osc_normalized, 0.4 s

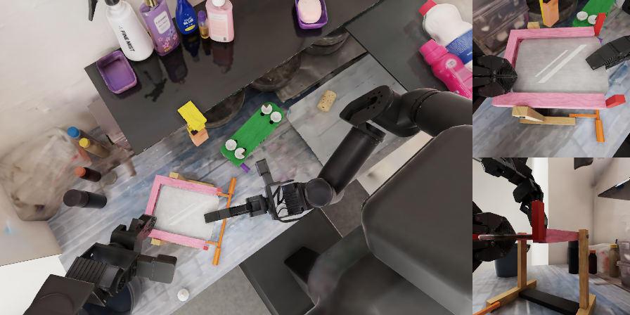R 233 215 165, 35 94 2, 0 2 -100, 5. L 318 350 191, 29 -30 -91, -63 66 -42, 0. Camera 188 155 950, 18 -12 -98, -56 -83 0

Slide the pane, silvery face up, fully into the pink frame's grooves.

[0.025, 0.024, 0.003, -0.001, -0.001, 0.000, 1.00, 0.000, 0.000, 0.000, 0.000, 0.000, 0.000, 1.00]
